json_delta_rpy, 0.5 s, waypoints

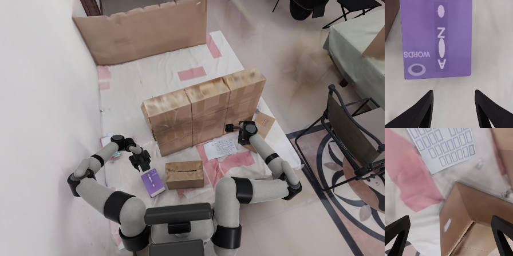R 473 -363 160, 9 -4 -99, 96 -25 10, 90. L 359 217 113, -36 -3 -93, -42 90 14, 45. Camera -116 -43 1228, 54 -3 -84, -9 -100 -2

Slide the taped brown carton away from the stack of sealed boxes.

{"right": {"position": {"x": -0.3, "y": -3.0, "z": -22.0}, "rotation": {"roll": 0.0, "pitch": -0.4, "yaw": -0.6}}, "left": {"position": {"x": 0.1, "y": 0.0, "z": 0.0}, "rotation": {"roll": 0.0, "pitch": -0.1, "yaw": 0.0}}}
